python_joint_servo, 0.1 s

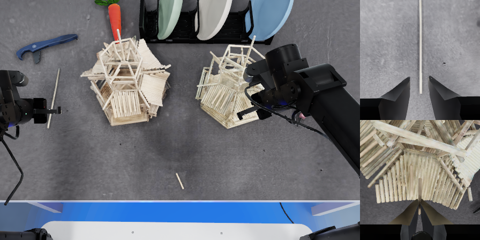R joints 18 91 73 -54 -1 -6, 334 -196 141, 28 12 -95, 40 -92 0, 3. L joints 13 86 53 -28 7 12, 349 364 85, 49 -1 -87, -1 -100 0, 21. Camera -3 10 848, 39 -2 -92, 0 -100 2
right.servo_j([0.322, 1.580, 1.276, -0.938, -0.022, -0.105])
right.gripper.move(0.003)
left.servo_j([0.219, 1.501, 0.924, -0.489, 0.114, 0.202])
left.gripper.move(0.021)

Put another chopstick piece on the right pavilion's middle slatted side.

right.servo_j([0.323, 1.601, 1.273, -0.912, -0.021, -0.105])
right.gripper.move(0.000)
left.gripper.move(0.022)
